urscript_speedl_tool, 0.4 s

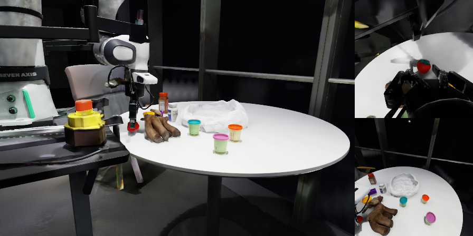R -177 264 893, -11 99 -2, -12 0 99, 63. Camera 296, 0 26 97, 100 0 0

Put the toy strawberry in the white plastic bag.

speedl(in_tool([0.000, 0.000, 0.006, 0.00, 0.00, 0.01]), a=5)
rq_move(209)
